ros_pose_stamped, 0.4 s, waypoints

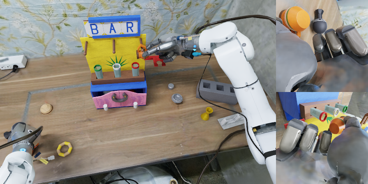R 605 -105 314, -14 87 -47, -79 19 59, 36, tips -55 -137 236, -55 -187 237, -22 -139 139, -2 -145 133, 13 -153 127. L 429 427 81, 4 70 -71, 100 2 8, 85, tips -64 123 218, -67 226 218, -21 150 135, -3 156 125, 14 163 110. Camera 108 26 793, 57 -12 -82, -20 -98 0
right_pose: {position: {x: 0.6052, y: -0.1049, z: 0.3141}, orientation: {x: -0.411, y: 0.752, z: 0.486, w: 0.172}}
right_gripper: {position: 0.0362}
right_thumb: {thumb_x: -0.0551, thumb_y: -0.1374, thumb_z: 0.2359}
right_index: {index_x: -0.0546, index_y: -0.1869, index_z: 0.2372}
right_middle: {middle_x: -0.0216, middle_y: -0.1395, middle_z: 0.1395}
right_ring: {ring_x: -0.0019, ring_y: -0.1447, ring_z: 0.1335}
right_little: {little_x: 0.0127, little_y: -0.1533, little_z: 0.1265}
left_pose: {position: {x: 0.4294, y: 0.4269, z: 0.0815}, orientation: {x: -0.636, y: -0.671, z: -0.293, w: 0.245}}
left_gripper: {position: 0.0855}
left_thumb: {thumb_x: -0.0637, thumb_y: 0.1229, thumb_z: 0.2178}
left_index: {index_x: -0.0670, index_y: 0.2261, index_z: 0.2178}
left_middle: {middle_x: -0.0206, middle_y: 0.1505, middle_z: 0.1353}
left_ring: {ring_x: -0.0029, ring_y: 0.1565, ring_z: 0.1254}
left_little: {little_x: 0.0142, little_y: 0.1634, little_z: 0.1100}

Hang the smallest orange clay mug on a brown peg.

right_pose: {position: {x: 0.6052, y: -0.1049, z: 0.3121}, orientation: {x: -0.411, y: 0.752, z: 0.486, w: 0.170}}
right_gripper: {position: 0.0000}
left_pose: {position: {x: 0.4296, y: 0.4263, z: 0.0812}, orientation: {x: -0.636, y: -0.671, z: -0.294, w: 0.244}}
left_gripper: {position: 0.0876}
left_thumb: {thumb_x: -0.0637, thumb_y: 0.1231, thumb_z: 0.2178}
left_index: {index_x: -0.0668, index_y: 0.2257, index_z: 0.2179}
left_ring: {ring_x: -0.0029, ring_y: 0.1564, ring_z: 0.1256}
